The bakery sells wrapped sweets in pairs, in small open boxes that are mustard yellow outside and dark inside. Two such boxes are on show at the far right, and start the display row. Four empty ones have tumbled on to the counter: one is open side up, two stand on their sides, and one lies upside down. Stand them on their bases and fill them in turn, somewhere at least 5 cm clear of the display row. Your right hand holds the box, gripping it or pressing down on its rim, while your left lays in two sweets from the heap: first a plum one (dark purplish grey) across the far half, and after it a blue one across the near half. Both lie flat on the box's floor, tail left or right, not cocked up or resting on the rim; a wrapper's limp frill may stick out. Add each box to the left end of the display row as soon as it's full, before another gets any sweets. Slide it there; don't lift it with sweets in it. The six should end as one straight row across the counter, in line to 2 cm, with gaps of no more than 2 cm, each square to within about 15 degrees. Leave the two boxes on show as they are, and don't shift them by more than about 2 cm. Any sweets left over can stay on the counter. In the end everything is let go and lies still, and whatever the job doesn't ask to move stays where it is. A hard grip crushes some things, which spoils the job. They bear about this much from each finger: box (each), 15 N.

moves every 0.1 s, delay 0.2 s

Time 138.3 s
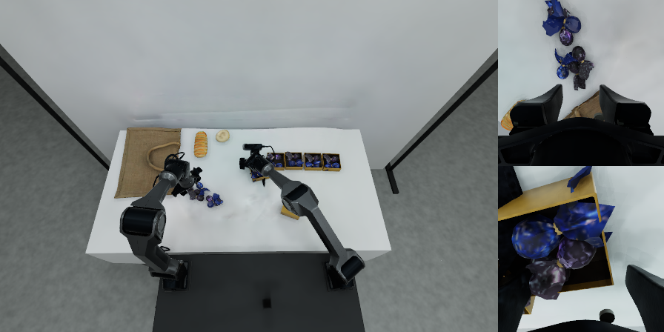C560 R510775412501590543400500503090 L442742366497599513434508425047

R500495499
R500487499
R501473499
R500459499
R499466500
R499479500
R500493499
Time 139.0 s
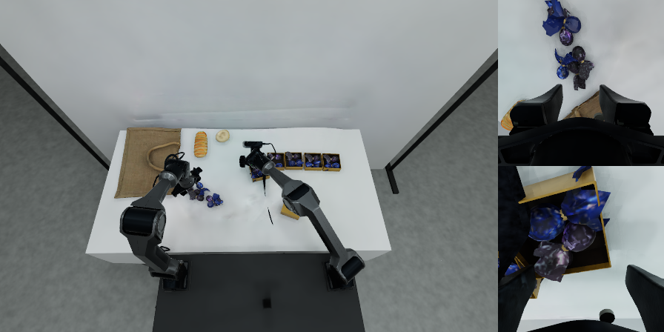C560 R510768411502591542400501503090 L442742366497599513434508425047

hold
hold
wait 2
R502500495500497500500
R503500491500495499500
